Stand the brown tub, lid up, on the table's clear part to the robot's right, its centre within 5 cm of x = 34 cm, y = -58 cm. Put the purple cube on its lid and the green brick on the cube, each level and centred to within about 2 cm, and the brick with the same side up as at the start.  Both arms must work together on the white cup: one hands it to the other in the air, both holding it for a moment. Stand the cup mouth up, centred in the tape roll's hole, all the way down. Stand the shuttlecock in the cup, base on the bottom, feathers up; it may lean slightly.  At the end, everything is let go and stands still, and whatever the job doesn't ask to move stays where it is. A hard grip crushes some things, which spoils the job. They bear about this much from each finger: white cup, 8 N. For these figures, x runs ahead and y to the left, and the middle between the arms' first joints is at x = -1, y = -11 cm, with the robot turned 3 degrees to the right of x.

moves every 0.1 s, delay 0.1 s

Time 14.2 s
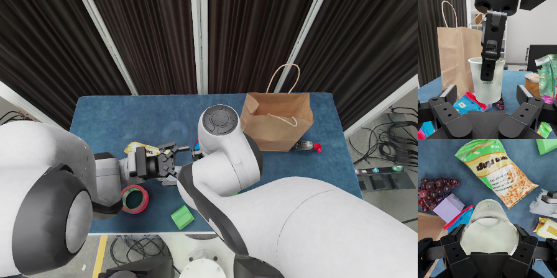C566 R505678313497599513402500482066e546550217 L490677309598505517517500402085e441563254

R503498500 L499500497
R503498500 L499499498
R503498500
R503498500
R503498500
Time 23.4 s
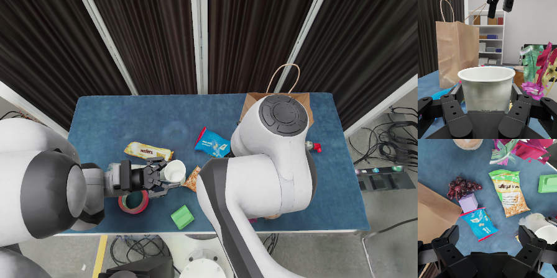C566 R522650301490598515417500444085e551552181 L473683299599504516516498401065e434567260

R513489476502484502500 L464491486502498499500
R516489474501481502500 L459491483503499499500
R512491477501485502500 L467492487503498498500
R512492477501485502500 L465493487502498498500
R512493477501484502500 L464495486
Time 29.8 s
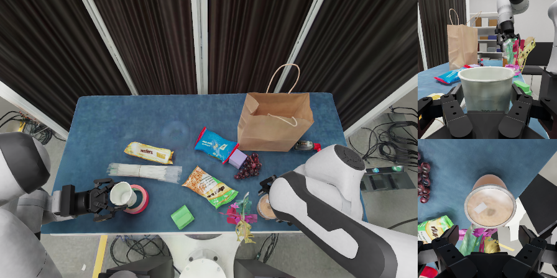C566 R549688272470594482551500414085e569550195 L433689284598503518518500402065e413578269

hold
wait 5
R498510497 L503502501
R495518494 L507504501
R494530493 L506514502
R494540493 L505524503
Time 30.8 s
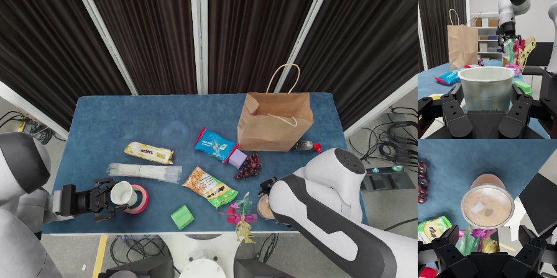C566 R548690270469594484549501413085e569550197 L434689285598503518518501402065e413579270

R503539503 L502532501
R515535512498498497500 L499538499
R522526518497497495500 L495537498
R524519522497497495500 L493533497
R519513520498498496500 L493525497
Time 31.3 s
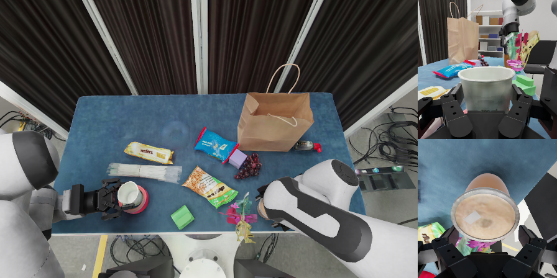C566 R549698271467593485549503413085e567549205 L436698285598504518518498402065e413584273

R513511516498498496500 L493517498
R508510511497498497460 L494511499
R505509508497497497460 L495508500
R505509508498497497460 L495507500
R505510507498497497460 L496507499
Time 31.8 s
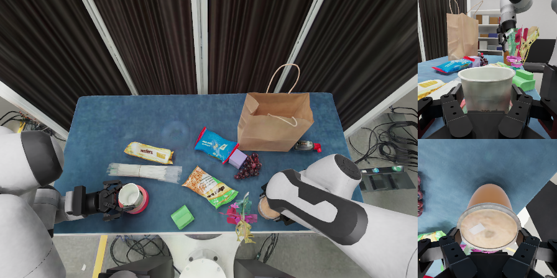C566 R551698273468593485548503413072e566549208 L435700285598504518518498402065e412587275

R505510506498497497460 L496506499
R505510506498498497460 L497505498
R505510506498498497490 L499503498
R505510506498498497490
R505510506498498497490
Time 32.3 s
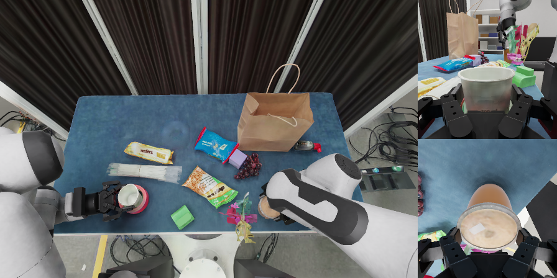C566 R551698273468593485549503413072e566549208 L434703285598504518518500402065e410589276

R505510506498498497490 L501497500
R505510506498498497490 L501497499500500500520
R505510506498498497490 L501498498500500500520
R505510506498498497490 L501498497500500500518
R505510506498498497490 L501498497500500500506
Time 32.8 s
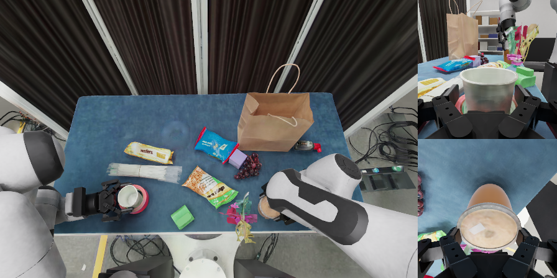C566 R551698273468593485549503413072e566549208 L434702285598503518518500402085e410589276

R507500507498498497490 L493495496
R509490507498499497490 L484491494
R524478512498505497490 L471481491499501502500
R538467516498511498490 L460471488499502504500
R548468520499515499490 L474465491498503508500
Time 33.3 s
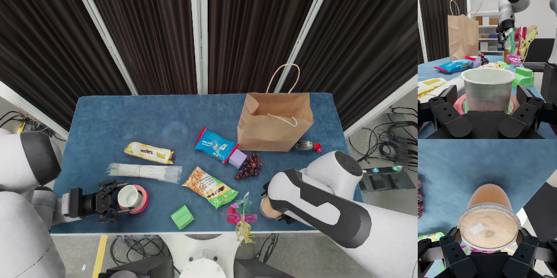C566 R555696274469594484546500411072e567549206 L429701283598504518518500402085e410587274

R552474521500516500490 L494460496498503511500
R553483519500516499490 L515458499497504513500
R551491517498516498490 L535459499496505516500
R550495517497515498490 L547460497495505517500
R551497518496515498490 L552461495495504517500
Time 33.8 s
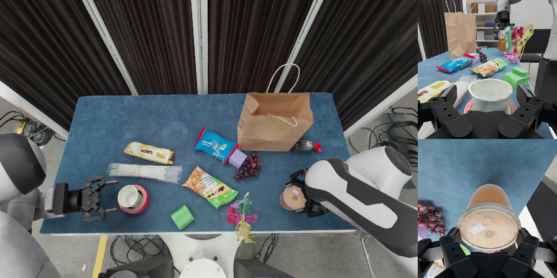C566 R572688280465593495525504403072e570550199 L429691285597518513513502401085e414573263

R540500515496511498490 L541468492496502512500
R542503516495512497490 L540468491497501512500
R544505516494513497490 L538469490498501513500
R550505518494514497490 L541468491497501515500
R543506515494511497490 L536470492498500510500
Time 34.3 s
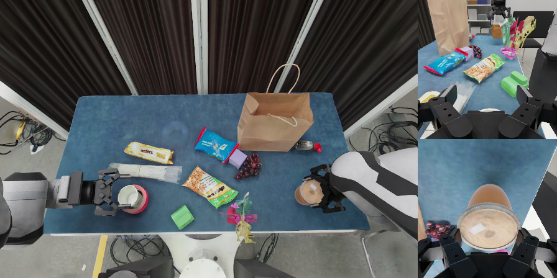C566 R585686284464593502508505400072e571550202 L442683286593536507508500400085e422556239

R545507516494511497490 L539468491499500510500
R546509517495511498490 L541470489499501512500
R550509518495512498490 L545472489498502514500
R543510514495508497490 L537476490499502511500
R539517512495506497490 L538477488500502512500
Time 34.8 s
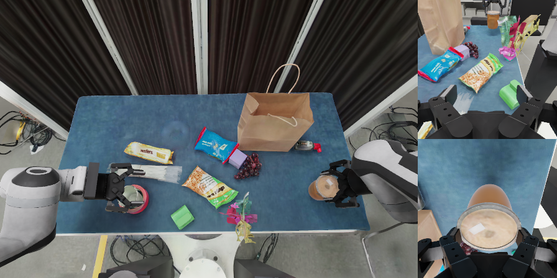C566 R598686288464593507491504401072e569550210 L456673287587549504505500400085e419550212

R534524512495505497490 L538480486500502513500
R533530512495505498490 L542481484499502516500
R529527510494503497490 L534484485500501512500
R524526508494501496490 L534484484501501513500
R518525508495499497490 L533485483501501514500
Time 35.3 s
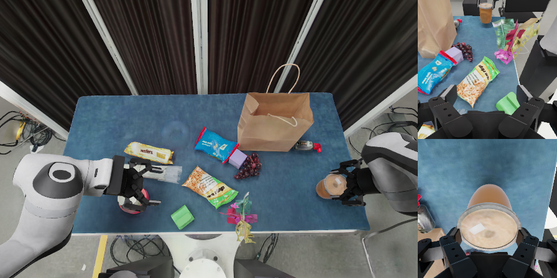C566 R606691290464593509482503402071e567552222 L470667285579561500500500400085e418550196

R513524509496498498490 L537486481501501516500
R511520508497498498490 L529488483501500513500
R511516507497497498490e497511530 L530489482501500513500e497511463
R510512507497497498490 L529490481502500514500e498511466
R509509508498497498490 L533490480502500516500
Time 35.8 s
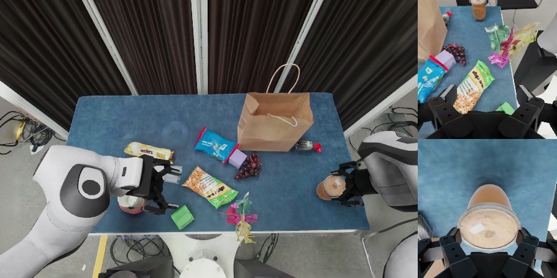C566 R607696290464593508481501402071e566554229 L484662281568573496496498400085e419552186

R509508508498498498490 L524492484502500513500
R509508508498497498490 L526490486503500513500
R507509506497498498490 L528488487503500513500
R505509503497498498490 L534487487503500515500
R503509499497499499490 L527489490503499512500
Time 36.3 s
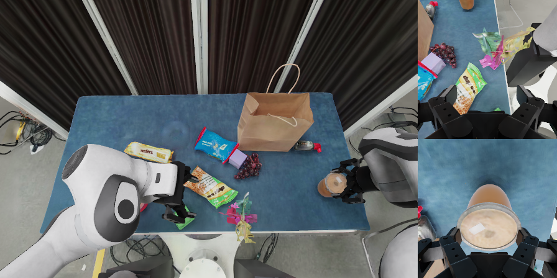C566 R609696293466594507483502401071e566555231 L496660274555583493491497400085e422553182

R502507497 L528489490504499512500
R501503497 L529490491504500513500
L533490490504500515500
R499498499 L527492493504500512500e513500499
R499499499 L527497494503500512500
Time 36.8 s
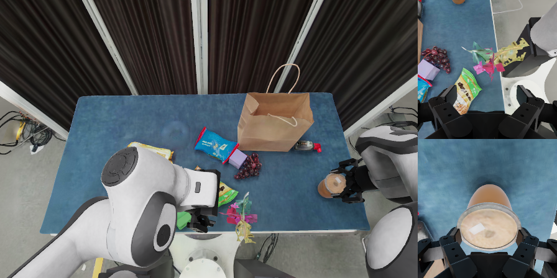C566 R610698292466594505484500401071e566556235 L509656269541591495488500401085e425554180

R499499499 L522502497502500511500
R499499499 L519505499501499512500
R499499499 L517504501501499510500
R499499499 L515504502501499509500
R499499499 L511502504501498507500
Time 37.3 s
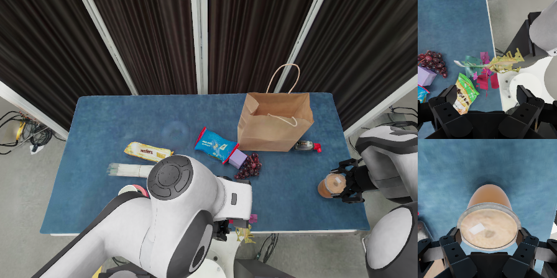C566 R610698292466594505484500401071e566556235 L518657265530595496485500401085e430553182

R499499499 L507503504501498506500
R499499499 L505504504501498506500
R499499499 L504505504501498506500
R499499499 L505506504501498506500
R499499499 L505506504501498506500
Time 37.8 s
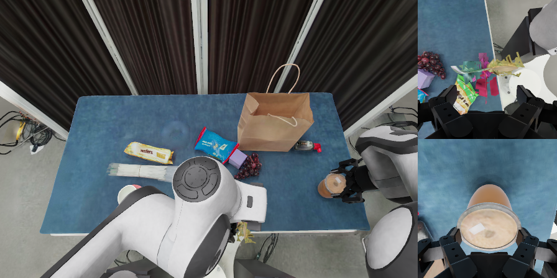C566 R610698292466594505484500401071e566556235 L521658264524597495483499401085e433552185

R499499499 L503504505501497505500
R499499499 L501502506501497503500
R499499499 L499500506501497502500
R499499499 L498499506502497502500
R499499499 L497499506502497502500
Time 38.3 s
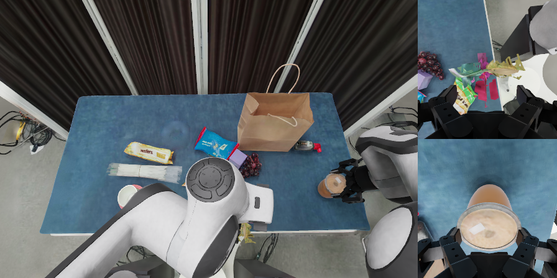C566 R610698292466594505484500401071e566556235 L522659264522597495483499401085e435551187

R498499499 L497499506502497502500
R498499499 L498499505501497501500
R498498499 L499500504
R499498500 L500500502
R499498500
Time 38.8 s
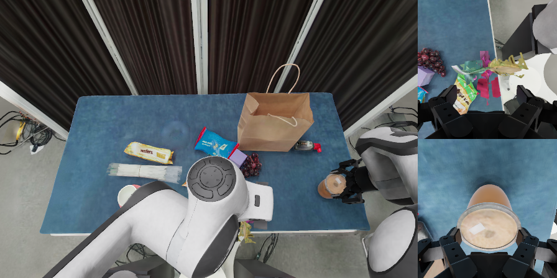C566 R610698292466594506483500401071e566556234 L521659266521598496486499401085e435551187

R499498501
R499498502
R499498502
R500499502
hold
hold
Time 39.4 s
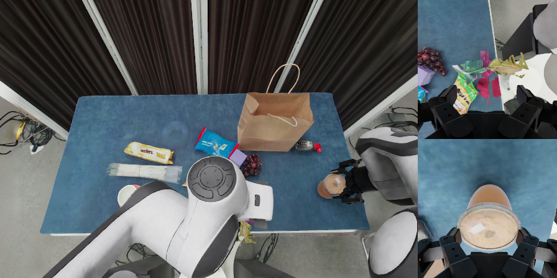C566 R609698292466594506483500401071e566556234 L521659266521598497486500401085e435551187

hold
R501502500 L500505498500500500460
R501505500 L501510495500499500460
R501508500 L501518493500498500460
R501511500 L500526491500497500465
R501511500 L498537492500498500481
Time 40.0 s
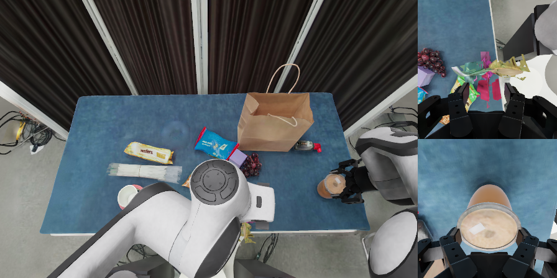C566 R609698292466594506483500401071e566556234 L523662265520598498487500401041e436551189

R501511500 L497546494499498500491
R502510500 L496539495
R502510500499500500514 L497540496
R502510500499500499513 L497539498
R503509499498500499513 L497535499
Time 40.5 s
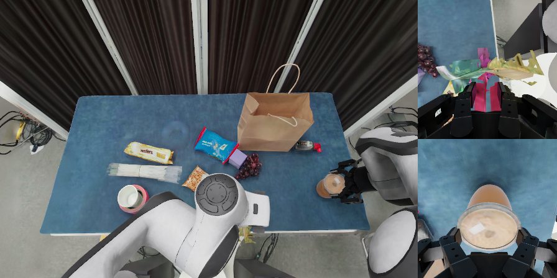C566 R609698292465594507483501402078e566556235 L522676264519598498488501401032e440550198

R503509499498499499507 L496532499
R500500500 L496521499
R496490503 L495512499
R489473507501501500500 L495505500500500499468
R483459508 L495501500501500499468
